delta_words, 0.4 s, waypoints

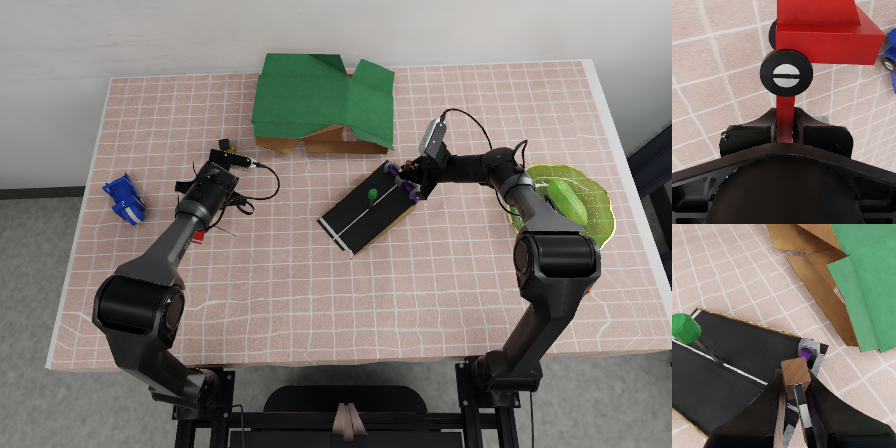R 142 821 457, -71 64 30, 39 0 92, 11. L -302 821 393, -35 89 28, -92 -38 7, 11. Camera 915, -2 93 37, 100 2 0

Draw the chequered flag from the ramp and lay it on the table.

R right 2 up 36 near 1 tipaway 0 close 11 L right 47 down 6 near 13 tipaway 5 cw 10 tipleft 17 close 11
